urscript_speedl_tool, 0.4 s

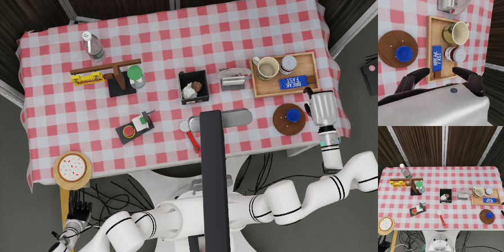R 405 1590 369, -27 84 48, -15 -53 84, 39, tips 2 70 130, 4 130 137, -8 89 82, -26 88 79, -46 93 78. L -436 1809 53, -13 0 99, 0 100 0, 54, tips -3 59 133, -2 132 141, 9 85 83, 27 86 78, 45 93 75. Camera 1814, 0 99 17, 100 0 0

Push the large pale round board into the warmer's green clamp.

speedl(in_tool([0.000, 0.000, 0.000, 0.00, 0.00, 0.00]), a=5) # right
rq_move(146) # right
set_thumb([0.000, 0.000, 0.000]) # right
set_index([0.000, 0.000, 0.000]) # right
set_middle([0.000, 0.000, 0.000]) # right
set_ring([0.000, 0.000, 0.000]) # right
set_little([0.000, 0.000, 0.000]) # right
speedl(in_tool([0.003, 0.001, 0.043, 0.00, -0.01, 0.01]), a=5) # left
rq_move(143) # left
set_thumb([0.000, 0.006, 0.000]) # left
set_index([0.000, -0.006, -0.001]) # left
set_middle([0.000, 0.000, 0.000]) # left
set_ring([0.000, 0.000, 0.000]) # left
set_little([0.000, 0.000, 0.000]) # left
